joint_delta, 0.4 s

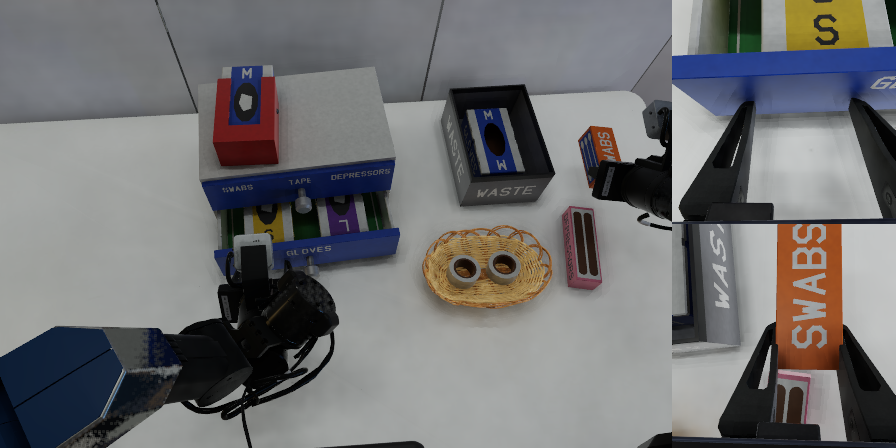R joints -16 111 -57 -6 13 -4, 427 -420 88, 72 0 -70, -9 -99 -10, 34. L joints -55 117 -49 -14 46 -43, 319 78 42, 82 6 -57, 7 -100 -2, 61. Camera 43 -8 686, 47 -2 -88, -5 -100 0

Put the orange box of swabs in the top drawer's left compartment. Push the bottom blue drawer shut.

R533437523516558542489 L567536445467461568499
